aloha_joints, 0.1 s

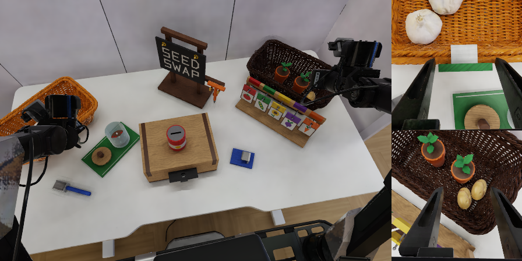R joints -13 110 -67 0 -1 0, 447 -445 189, 72 -19 -67, -25 -97 1, 53. L joints -9 121 -69 7 30 -40, 442 336 111, 53 42 -74, 62 -79 0, 67. Camera 45 7 757, 46 -9 -89, -18 -98 0
[-0.157, 2.116, -1.198, 0.126, 0.524, -0.698, 0.69, -0.229, 1.916, -1.162, -0.007, -0.017, 0.004, 0.54]

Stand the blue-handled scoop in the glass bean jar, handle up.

[-0.161, 2.107, -1.192, 0.127, 0.521, -0.696, 0.69, -0.229, 1.916, -1.162, -0.007, -0.017, 0.004, 0.53]
